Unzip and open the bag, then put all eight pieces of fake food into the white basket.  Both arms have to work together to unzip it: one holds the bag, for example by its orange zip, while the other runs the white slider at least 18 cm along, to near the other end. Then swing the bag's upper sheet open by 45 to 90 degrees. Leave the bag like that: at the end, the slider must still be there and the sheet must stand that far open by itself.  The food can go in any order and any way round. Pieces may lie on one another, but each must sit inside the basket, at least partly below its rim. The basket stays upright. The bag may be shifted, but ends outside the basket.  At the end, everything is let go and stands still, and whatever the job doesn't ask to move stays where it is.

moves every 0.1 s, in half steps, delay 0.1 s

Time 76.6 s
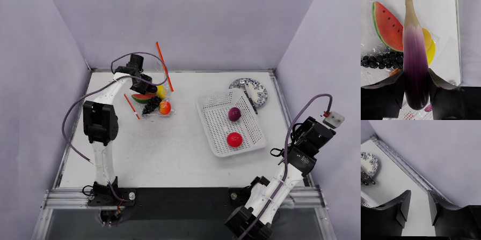C559 R622671348565535567572501430034 L451696429499584554541451577041

L493454466
L494468473
L495466480
L496464484
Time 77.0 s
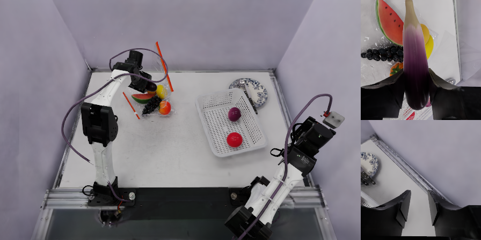C559 R622671348565535567572501430034 L451695426498585552541453578041

L498462489504496499490
L497464494507496499490
L497472500507496499490
L498488504
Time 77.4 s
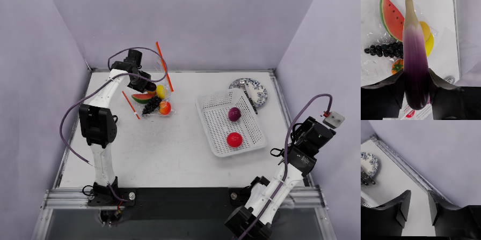C559 R622671348565535567572501430034 L451691424498585553540453578041

L498504504
L500512506
L501512504
L501512504
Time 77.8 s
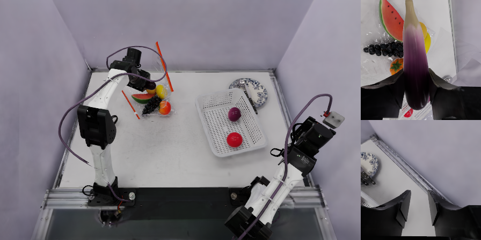C559 R622671348565535567572501430034 L450689424497584554539451578041

L501512504
L501512504
L501512504
L501512504
L500512503
L503510473498504491490
L504510442498510483490
L504506412497514476490
L507472428505512476490
L513442440515512472490
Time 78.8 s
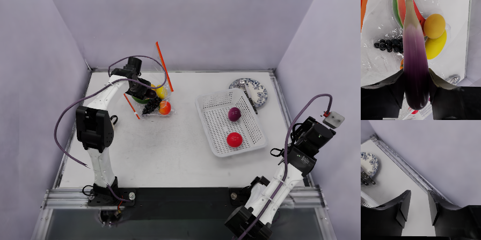C559 R622671348565535567572501430034 L451697413504588547539456581041

L515444440518512472490
L519470415511514471490
L516478431507512478490
L524474437509510478490
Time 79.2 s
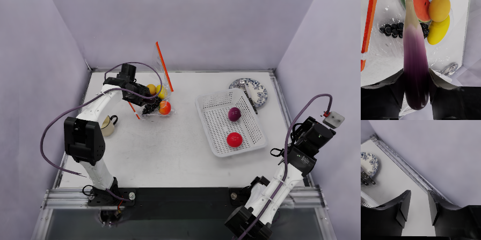C559 R622671348565535567572501430034 L452694404513585551538449577041

L534472439511508479490
L543484420507508478490
L537480434507508480490
L552474441508508482490
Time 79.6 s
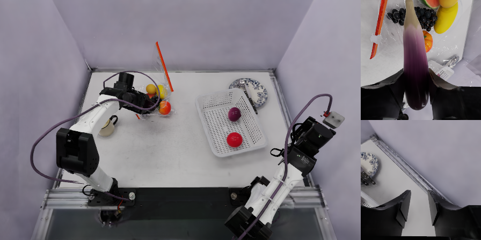C559 R622671348565535567572501430034 L456693392520583552537445575041

L560480447506504483490
L572490434502504485490
L556490446502502487490
L553488457502498490490
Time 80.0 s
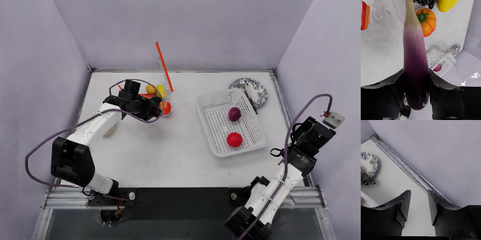C559 R622671348565535567572501430034 L467692383528581551537442572041

L555488466505496493490
L570494461504496496490
L557496464
L555492474503496497490
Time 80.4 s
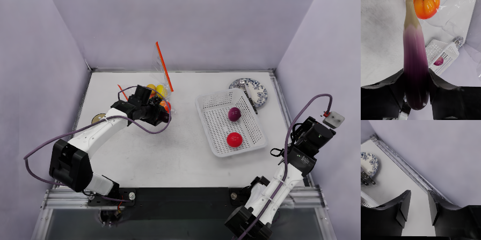C559 R622671348565535567572501430034 L476692379529581551538441571041

L553490484504494499490
L567492482506494500490
L560492486
L562494497506498503490
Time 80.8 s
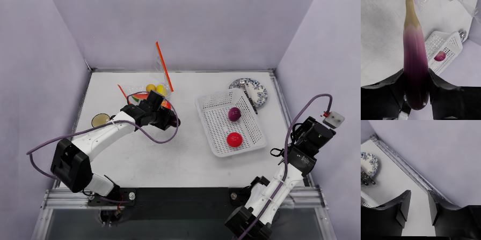C559 R622671348565535567572501430034 L488692373530580552539440570041

L563494507507498505490
L579492509508500506490
L564494501507502505490
L561496504507502505490
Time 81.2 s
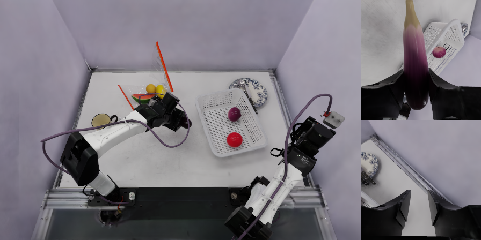C559 R622671348565535567572501430034 L500692373529579554542439567041

L559496511508502506490
L574494516511506509490
L559498508508506509490
L561504507507508507490
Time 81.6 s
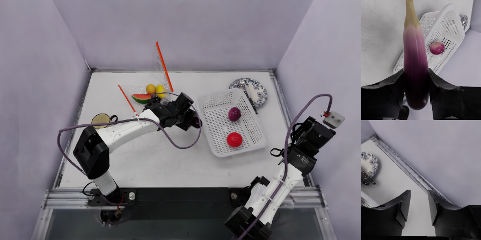C559 R622671348565535567572501430034 L509692374529577556545437563041

L557504512505508509490
L574502519508510509490
L555506512505510509490
L555512504502512509490
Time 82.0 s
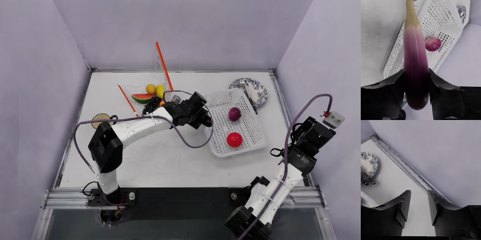C559 R622671348565535567572501430034 L521691377531576558548435559041

L555512507500514508490
L573508515501516507490
L555512509501514507490
L554524500495514507490
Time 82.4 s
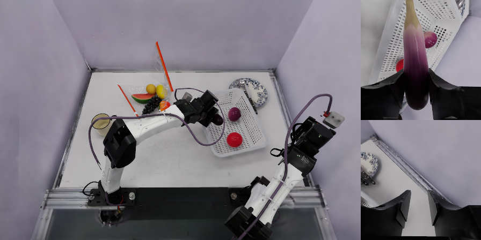C559 R622671348565535567572501430034 L534692380534574558551434555041

L555528498493516504490
L573524506492516500490
L557524500492516500490
L554538494487516501490
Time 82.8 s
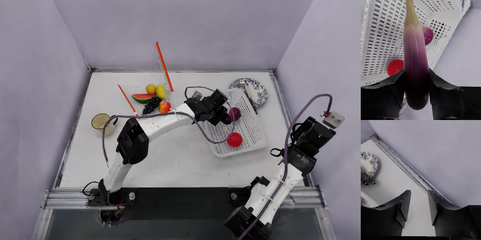C559 R622671348565535567572501430034 L545695383538574556552433553041

L553546492486516499490
L568548500485518495490
L551544494486516497490
L537558490487514501490
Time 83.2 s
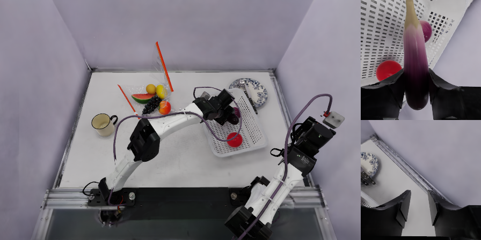C559 R622671348565535567572501430034 L554702385542575551553434553041

L523556490490510501490
L526548495493510498490
L528544498494510497490
L528536501495508494490
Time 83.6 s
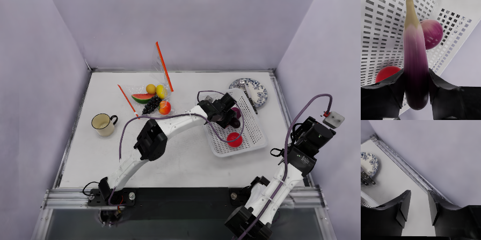C559 R622671348565535567572501430034 L556711385542578547555437555041

L524520500497508494490
L518510499497506494490
L516504499500506494490
L514504501500506494490
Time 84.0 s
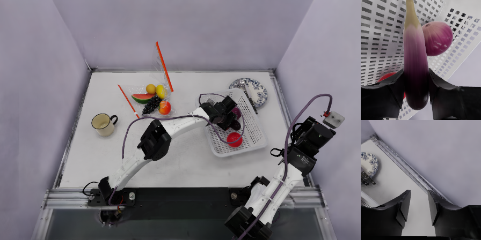C559 R622671348565535567572501430034 L558716386543578546555438555041

L513510499499506496490
L510516499497506497490
L509522498497506497490
L509520498497506497490
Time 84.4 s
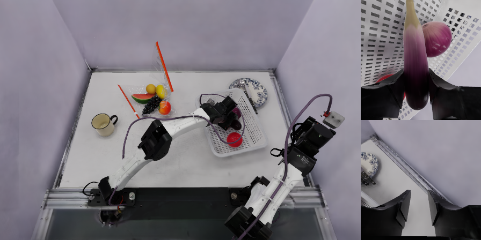C559 R622671348565535567572501430034 L559717386543578546555437555041

L507510499499506496516
L504510496499504499516
L502512496497504500516
L500516494496504501500
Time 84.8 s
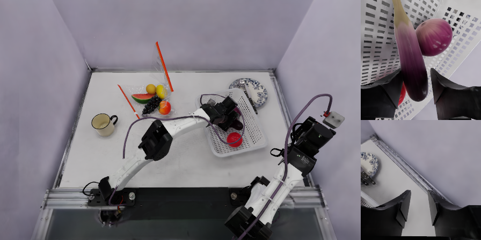C559 R622671348565535567572501430034 L560717387545576546554435554056

L499516493496504501500
L499516493496504501500
L499512496
L499512496
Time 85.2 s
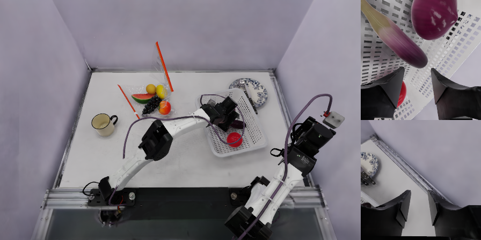C559 R622671348565535567572501430034 L561717386545577546554436555056

L497510497
L497508497
L497502500
hold
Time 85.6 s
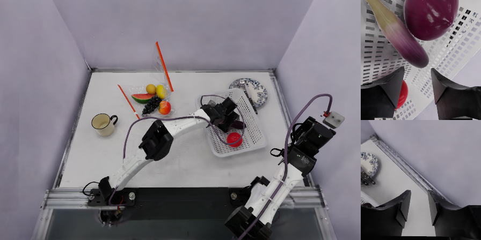C559 R622671348565535567572501430034 L561719385546577544555437555056

hold
hold
L493464493
L486430488
L464392481507504505500
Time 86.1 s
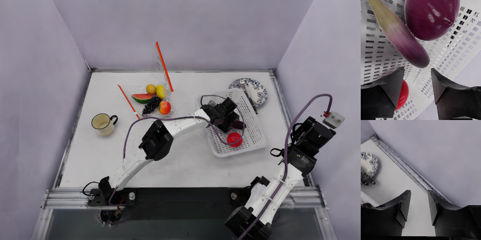C559 R622671348565535567572501430034 L560719385545578543556438555056

L442348478514508509500
L451346485515508505500
L466362493516506499500
L452398498520508507500
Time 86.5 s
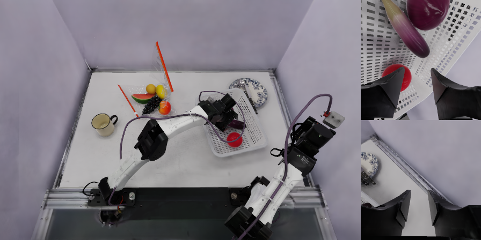C559 R622671348565535567572501430034 L556705382545578543560437550056

L429432497522512518500
L418440496523512522500
L408420503530516521500
L403408513539518519500
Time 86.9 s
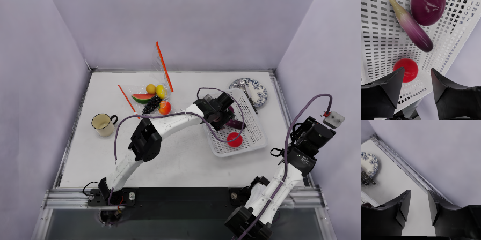C559 R622671348565535567572501430034 L547704379540580544570442541056

L416420515533514516500
L417426519537516517500
L418432520540518517500
L426448517535516517500
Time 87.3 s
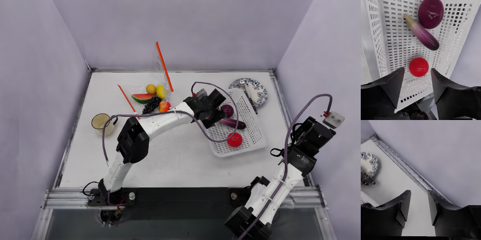C559 R622671348565535567572501430034 L535700378537579549580447526056

L417442519535516517500
L417434522539518516500
L423442519535514514500
L416442518536516516500
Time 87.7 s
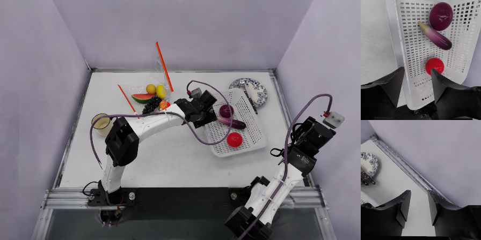C559 R622671348565535567572501430034 L523699377533578553588455512056

L417442522539518516500
L420452519536516516500
L411452522535516517505
L411450524535518517505
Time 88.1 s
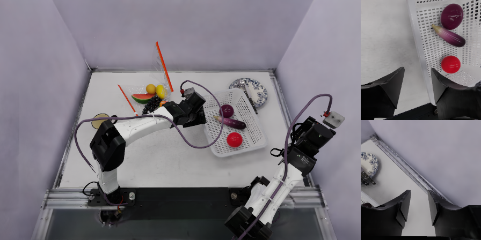C559 R622671348565535567572501430034 L513698377532576557592462499057

L408454521533518516500
L404458526530520515500
L405458527528522515500
L407462526523524514500
